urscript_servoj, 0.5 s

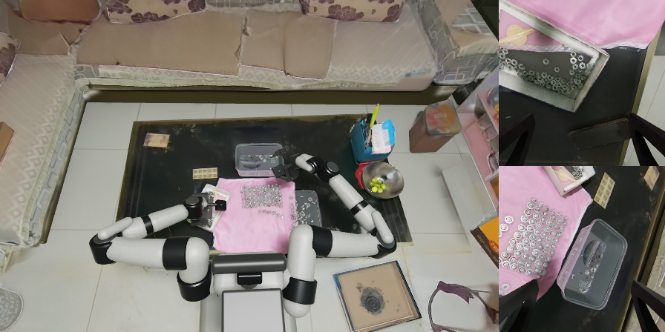R joints -19 74 -11 -130 4 -6 -62, 455 -143 271, 26 57 -78, 76 37 53, 89. L joints -55 74 -76 -142 -7 59 -57, 304 185 151, 2 2 -100, -100 0 -2, 89. Camera -140 14 1345, 49 -3 -87, -5 -100 1
servoj([-0.3386, 1.2936, -0.1905, -2.2736, 0.0719, -0.1034, -1.0749]) # right
rq_move(3) # right
servoj([-0.9587, 1.2870, -1.3180, -2.4786, -0.1176, 1.0239, -0.9870]) # left
rq_move(2) # left

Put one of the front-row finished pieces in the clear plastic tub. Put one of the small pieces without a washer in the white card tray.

servoj([-0.5477, 1.3129, -0.6077, -2.2524, 0.0380, 0.1208, -1.0218]) # right
